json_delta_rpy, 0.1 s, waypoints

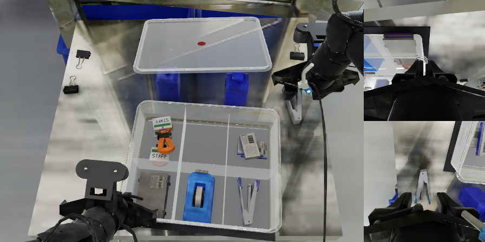R 426 -215 72, 14 10 -99, -6 99 9, 45. L 199 137 66, 57 -4 -82, 7 100 0, 3. Camera 7 -14 705, 49 6 -87, 4 -100 -5

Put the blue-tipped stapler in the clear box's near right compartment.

{"right": {"position": {"x": -0.3, "y": 0.1, "z": -50.7}, "rotation": {"roll": 1.0, "pitch": 4.2, "yaw": 0.9}, "grip": 0.60}, "left": {"position": {"x": 0.0, "y": 0.2, "z": -0.1}, "rotation": {"roll": 0.1, "pitch": 0.2, "yaw": 0.8}, "grip": 0.00}}
